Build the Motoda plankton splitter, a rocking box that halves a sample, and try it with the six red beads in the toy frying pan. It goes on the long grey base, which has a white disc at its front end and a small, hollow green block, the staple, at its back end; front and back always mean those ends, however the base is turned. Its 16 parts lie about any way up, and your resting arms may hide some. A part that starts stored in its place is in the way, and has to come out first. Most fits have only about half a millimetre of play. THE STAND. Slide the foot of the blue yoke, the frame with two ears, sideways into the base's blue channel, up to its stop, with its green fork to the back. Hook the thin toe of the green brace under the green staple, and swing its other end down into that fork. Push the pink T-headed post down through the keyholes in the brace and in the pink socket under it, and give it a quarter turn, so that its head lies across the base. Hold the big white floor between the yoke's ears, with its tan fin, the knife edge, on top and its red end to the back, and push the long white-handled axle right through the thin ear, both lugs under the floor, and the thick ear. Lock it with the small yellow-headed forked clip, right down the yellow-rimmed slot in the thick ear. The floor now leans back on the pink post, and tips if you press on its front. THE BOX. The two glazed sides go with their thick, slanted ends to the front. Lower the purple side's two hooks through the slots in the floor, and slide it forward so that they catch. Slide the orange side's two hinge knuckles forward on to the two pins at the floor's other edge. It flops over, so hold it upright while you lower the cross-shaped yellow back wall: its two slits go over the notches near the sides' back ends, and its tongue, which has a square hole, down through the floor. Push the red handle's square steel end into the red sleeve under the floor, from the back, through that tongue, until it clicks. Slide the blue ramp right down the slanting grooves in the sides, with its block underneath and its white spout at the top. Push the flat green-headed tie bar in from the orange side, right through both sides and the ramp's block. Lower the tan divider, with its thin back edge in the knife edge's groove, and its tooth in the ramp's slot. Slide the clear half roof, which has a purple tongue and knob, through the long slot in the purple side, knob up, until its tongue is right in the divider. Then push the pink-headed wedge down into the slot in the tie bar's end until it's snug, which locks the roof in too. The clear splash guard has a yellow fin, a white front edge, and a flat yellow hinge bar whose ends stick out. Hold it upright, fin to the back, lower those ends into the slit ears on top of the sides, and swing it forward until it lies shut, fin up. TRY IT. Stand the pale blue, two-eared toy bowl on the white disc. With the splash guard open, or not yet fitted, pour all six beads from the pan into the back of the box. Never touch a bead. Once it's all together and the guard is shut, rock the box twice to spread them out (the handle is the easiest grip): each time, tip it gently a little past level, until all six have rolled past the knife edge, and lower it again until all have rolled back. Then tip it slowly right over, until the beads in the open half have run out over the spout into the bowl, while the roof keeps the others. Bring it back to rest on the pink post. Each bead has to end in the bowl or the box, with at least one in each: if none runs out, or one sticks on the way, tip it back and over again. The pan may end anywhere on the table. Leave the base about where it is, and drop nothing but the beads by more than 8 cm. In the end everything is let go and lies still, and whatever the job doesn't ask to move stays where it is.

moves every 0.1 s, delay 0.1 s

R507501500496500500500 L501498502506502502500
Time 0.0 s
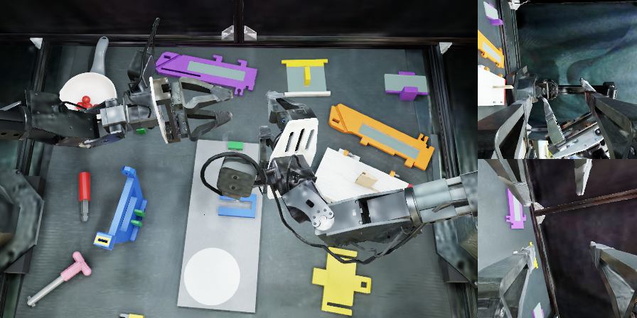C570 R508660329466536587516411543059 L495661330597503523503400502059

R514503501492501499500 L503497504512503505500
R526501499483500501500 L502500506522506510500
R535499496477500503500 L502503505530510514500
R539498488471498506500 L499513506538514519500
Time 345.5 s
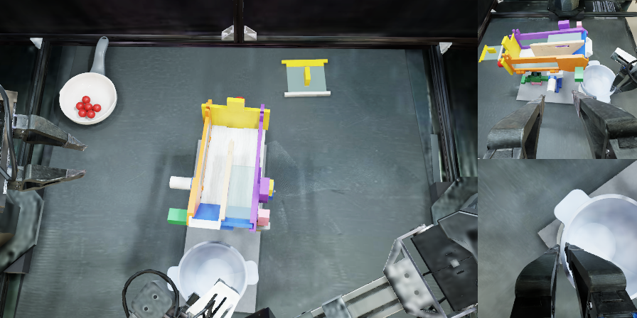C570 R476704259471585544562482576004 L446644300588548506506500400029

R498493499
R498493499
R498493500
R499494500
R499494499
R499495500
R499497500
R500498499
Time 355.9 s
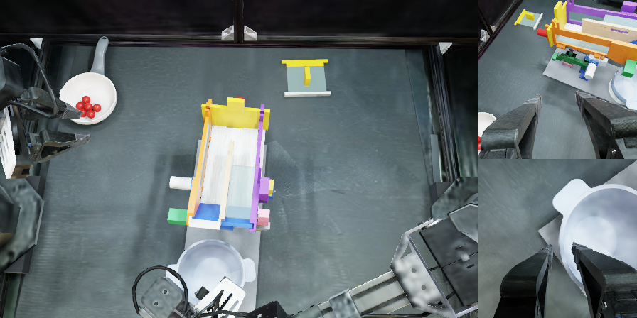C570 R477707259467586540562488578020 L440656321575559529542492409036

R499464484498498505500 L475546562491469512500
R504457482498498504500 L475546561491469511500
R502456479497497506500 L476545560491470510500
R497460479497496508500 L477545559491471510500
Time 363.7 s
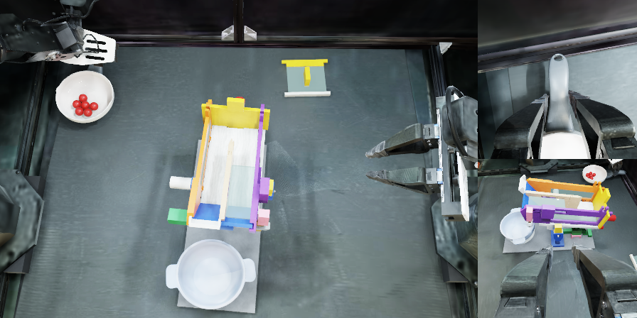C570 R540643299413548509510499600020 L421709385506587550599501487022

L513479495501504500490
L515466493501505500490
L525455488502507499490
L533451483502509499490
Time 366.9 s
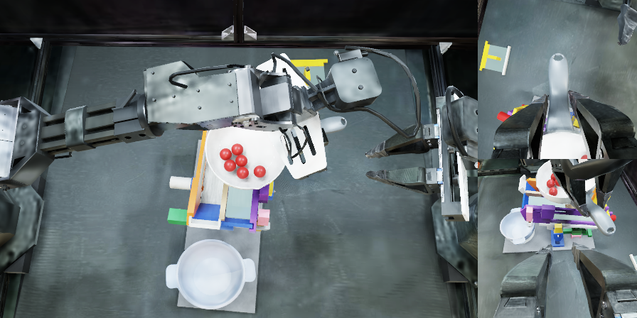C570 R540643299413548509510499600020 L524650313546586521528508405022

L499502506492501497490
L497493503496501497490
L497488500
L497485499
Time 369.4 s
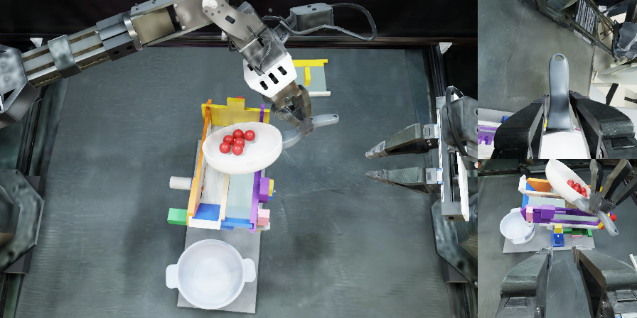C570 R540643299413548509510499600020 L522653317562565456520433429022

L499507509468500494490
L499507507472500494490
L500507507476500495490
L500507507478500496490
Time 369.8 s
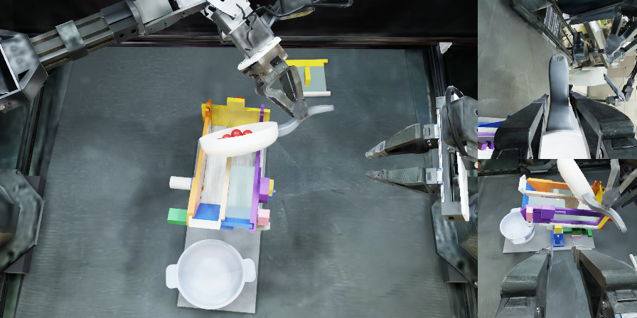C570 R540643299413548509510499600020 L521653320566542438514412455022

L500507507479500496490
L500508507482500497490
L500506507485500497490
L500505506486501497490
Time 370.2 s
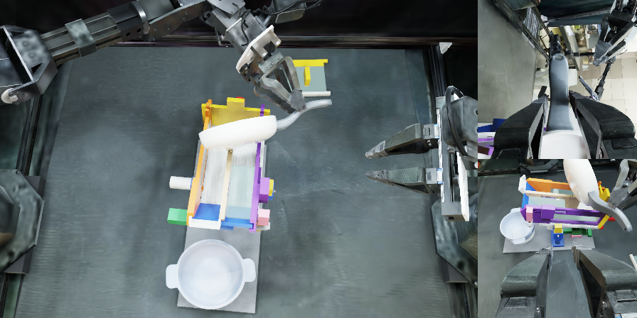C570 R540643299413548509510499600020 L521653322568526432510404473022

L500506506486501497490
L499506507486500498490
L499506507487500498490
L499505507487500497490
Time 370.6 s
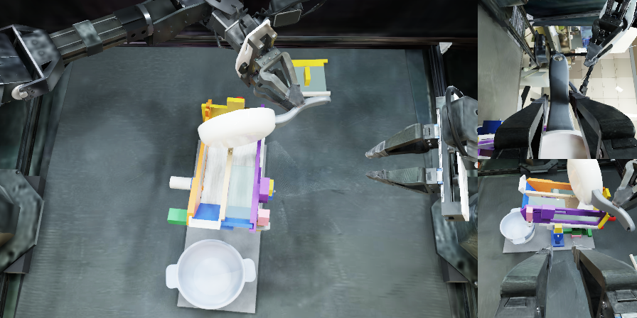C570 R540643299413548509510499600020 L520653324568515428507401486022

L499506507487500497490
L499505507486500497490
L499505508486500497490
L500505508487500497490
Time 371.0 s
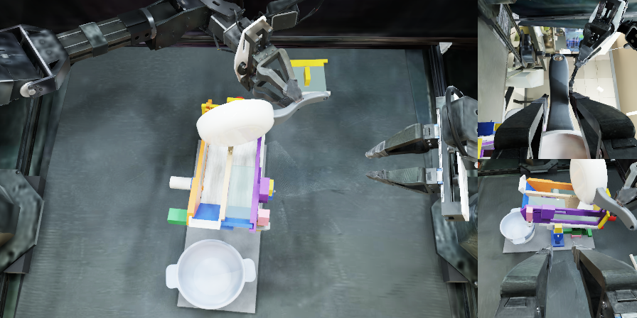C570 R540643299413548509510499600020 L520653326569503427503400499022

L499504508487500497490
L499504509487500497490
L498505509487500497490
L498505508487499497490
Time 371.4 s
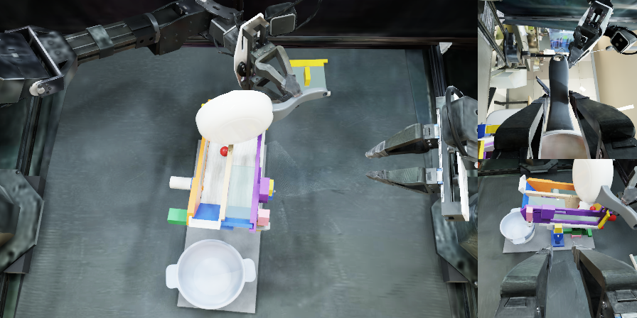C570 R540643299413548509510499600020 L520653327568492427500401511022

L499505508487499497490
L499505509486500497490
L498505509486500497490
L499505508486500498490
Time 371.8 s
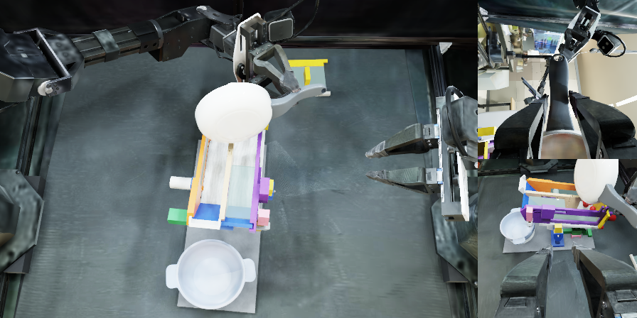C570 R540643299413548509510499600020 L519653329568481429497403524022

L499506506487500498490
L499506504490501499490
L499506503494501500490
L500505502496500500490
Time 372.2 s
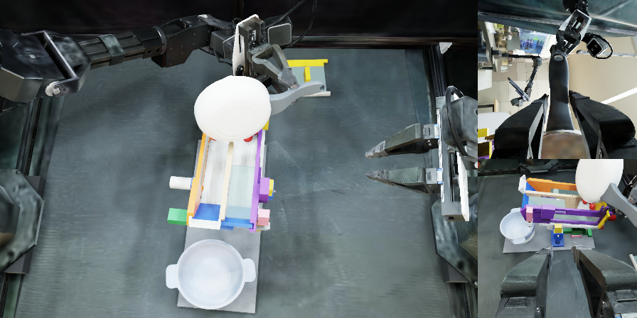C570 R540643299413548509510499600020 L519653330568473432495406533022

L500505503496500500490
L500502504497499499490
L500498505499498498490
L500499505
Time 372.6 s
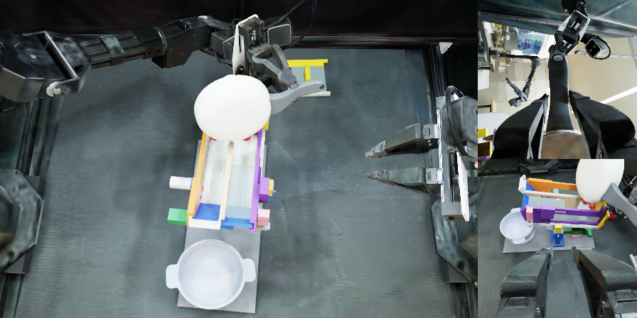C570 R540643299413548509510499600020 L519653331568471432495406535022

L500500503
L499499503
L499499503
L499499503
L499499503
L499499503
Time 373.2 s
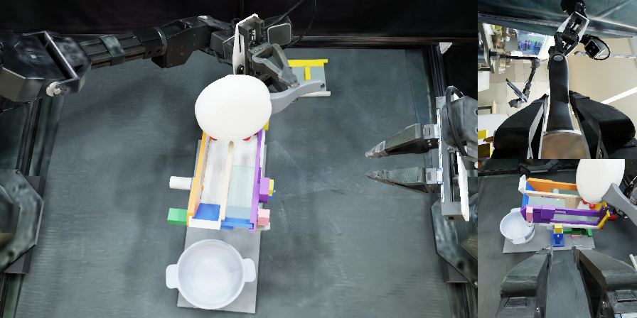C570 R540643299413548509510499600020 L519653331568471433494406534022

hold
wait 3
L501498500501501499490
L502495499502501499490
L503495497509500500490
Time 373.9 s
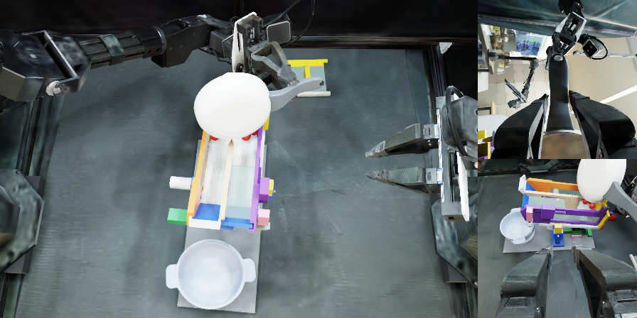C570 R540643299413548509510499600020 L519653332568470433493406534022

L503496495515500502490
L503494490512501501490
L503489487507502499490
L504487484515502501490
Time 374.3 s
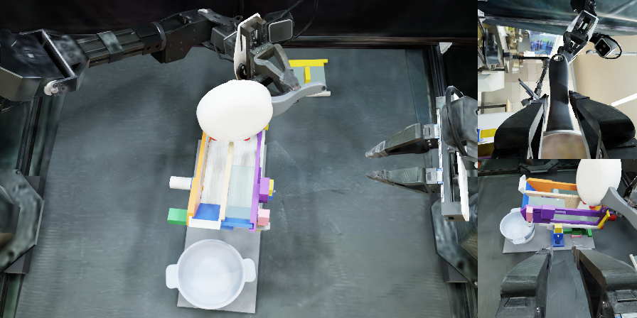C570 R540643299413548509510499600020 L520655330569479430496403525022

L505487481526501503490
L505485480529501504490
L504487482526501504490
L504488483525501505490
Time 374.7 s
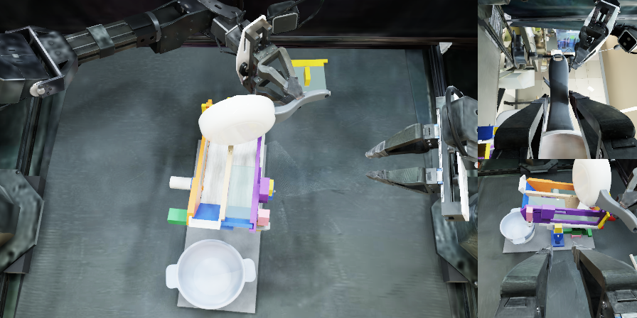C570 R540643299413548509510499600020 L521654326569501427502400500022

L505489484526500505490
L505487484527500504490
L505486484527500504490
L505485483532499505490
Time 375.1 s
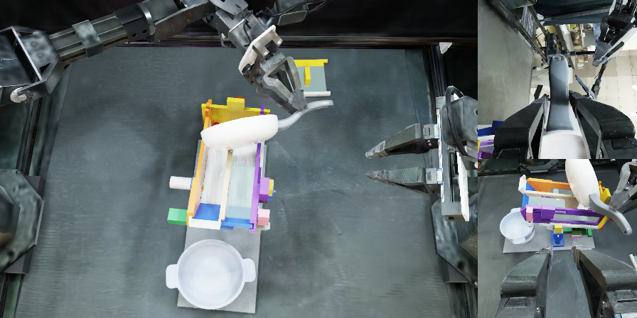C570 R540643299413548509510499600020 L522654322567527431509405471022

L506485483538499506490
L507485482540499506490
L507487484539499506490
L505488488533499504490
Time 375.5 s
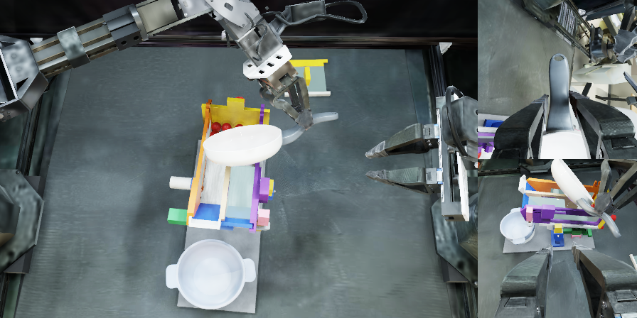C570 R540643299413548509510499600020 L523654317562560449519426435022

L505488493527499502490
L501493498515499501490
L499499499507499501490
L496492498503497501490
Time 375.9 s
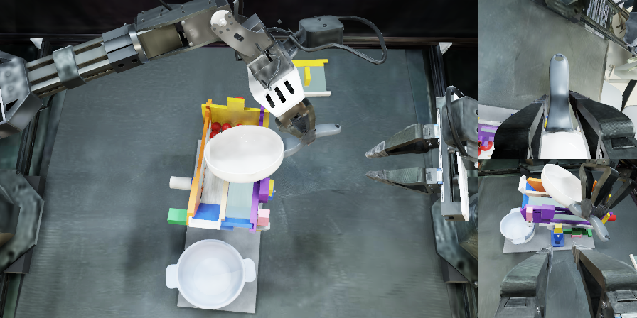C570 R540643299413548509510499600020 L523655313557575466521447418022

L495485495503496501490
L496483500503496499490
L499486506502496498490
L486484515503491500490
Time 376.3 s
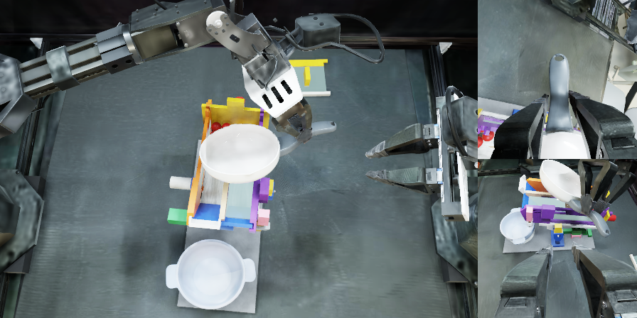C570 R540643299413548509510499600020 L521654314556577469525449418022

L473478520505487501490
L455477533507482503490
L444480542509479504490
L439490549509478506490
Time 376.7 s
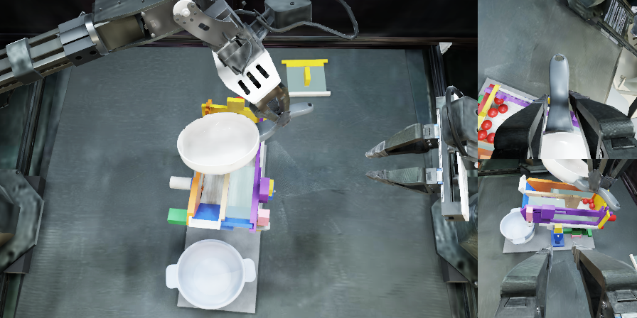C570 R540643299413548509510499600020 L510649320556580481539454421022

L437497551509478506490
L437506551509478506490
L437510550509479506490
L438517548508480507490
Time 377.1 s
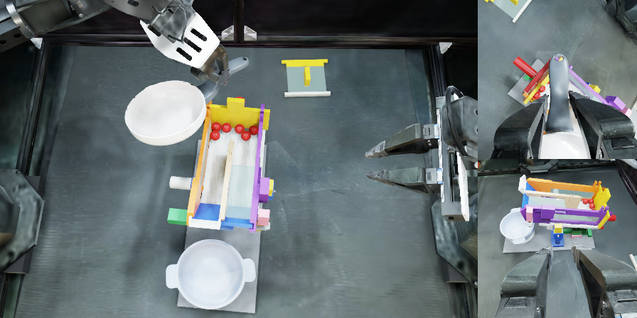C570 R540643299413548509510499600020 L488649337551586502562465430022

L439520548508480507490
L439526547508480507490
L440530547508480507490
L441534546508481506490
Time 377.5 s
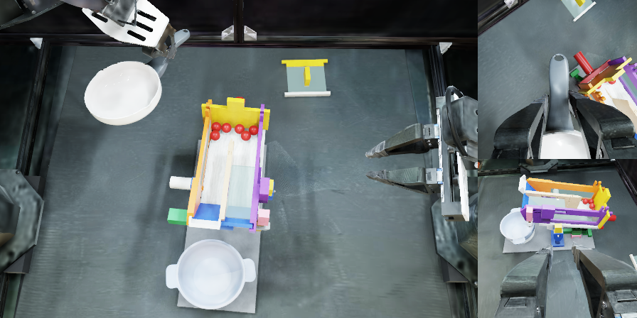C570 R540643299413548509510499600020 L466656353541589520579476444022

L442537544508482507490
L444542542507482507490
L446545541507483506490
L449549538507484506490
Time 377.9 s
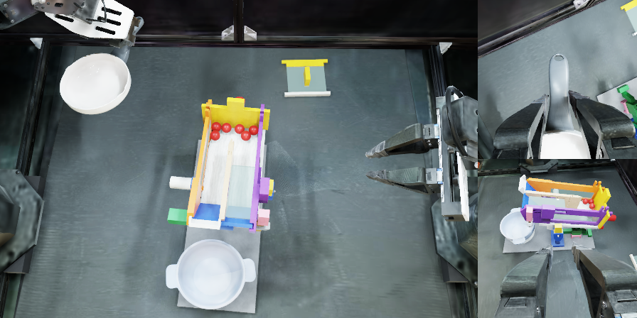C570 R540643299413548509510499600020 L446669367528590534591486462022

L451553537507485506490
L457558532506488506490
L462561528505490506490
L473557520503493504490
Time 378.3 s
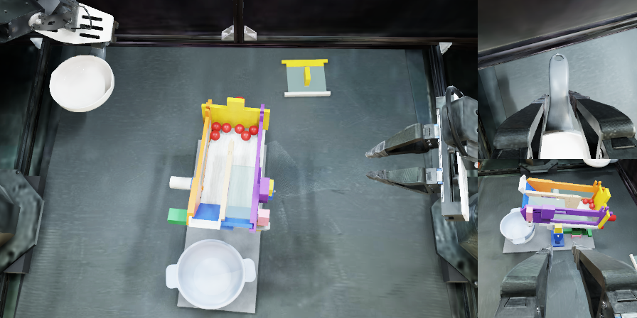C570 R540643299413548509510499600020 L429687379515588545598494479022

L481551515502496503490
L490539509501498502490
L494531506
L497520503
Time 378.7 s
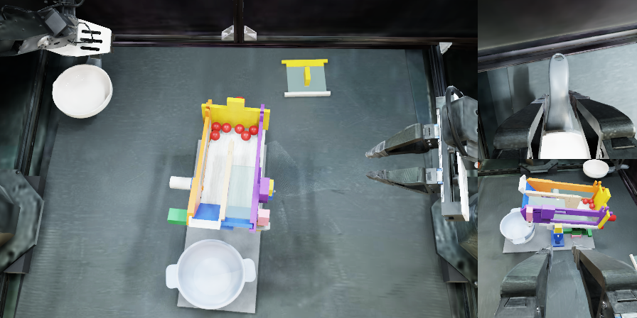C570 R540643299413548509510499600020 L422702384510587548599497485022

L499512502
L500507501
L500506501
L500506501
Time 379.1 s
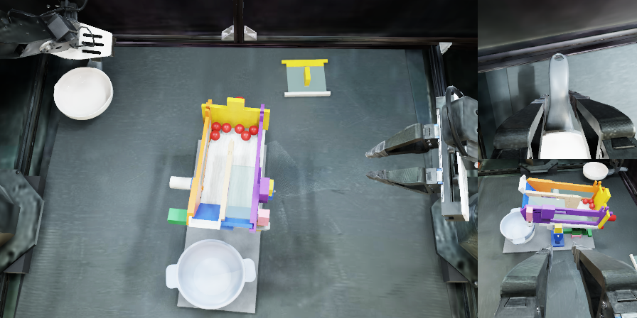C570 R540643299413548509510499600020 L422704384510587548599497485022

L500506501
L500504500
L500503500
hold
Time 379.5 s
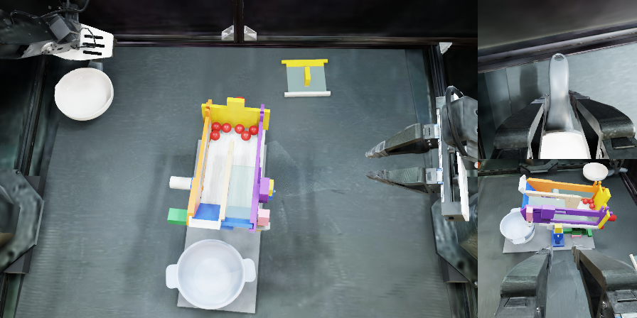C570 R540643299413548509510499600020 L422705384509587548599498485022

hold
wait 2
L499505500
L499510501500499500490
L499513502
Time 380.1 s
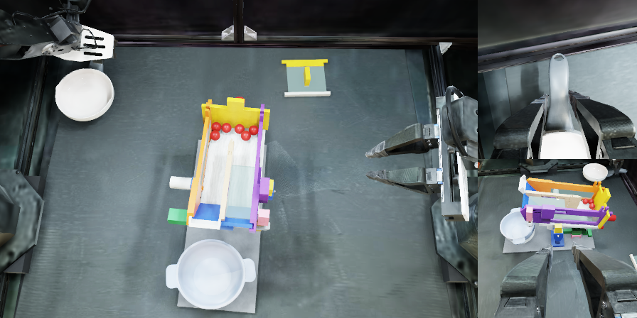C570 R540643299413548509510499600020 L422707384509587548599498485022

L498514502
L498509501
L499504501
hold
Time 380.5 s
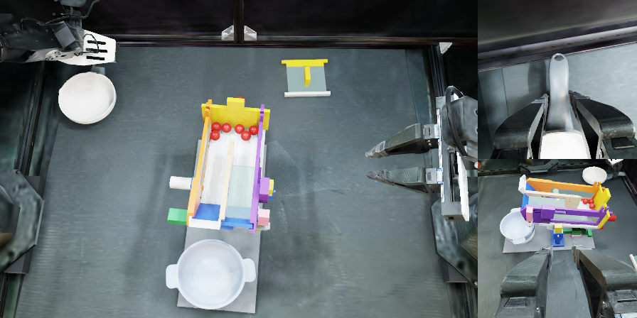C570 R540643299413548509510499600020 L421711385509587548599498486022

hold
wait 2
L500499501501499500517
L499500500500499500517
L500500500500500500514
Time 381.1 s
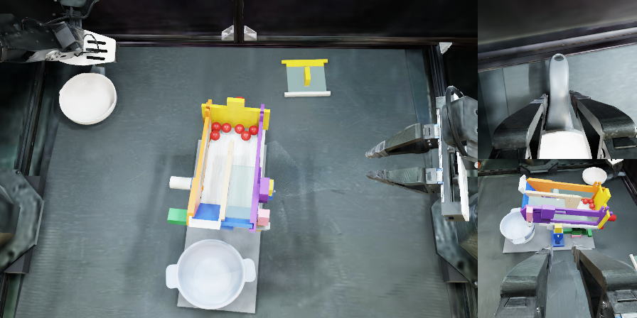C570 R540643299413548509510499600020 L421711385509587548599498487030

hold
hold
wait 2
L503498498500502501500
L506496496501503501500
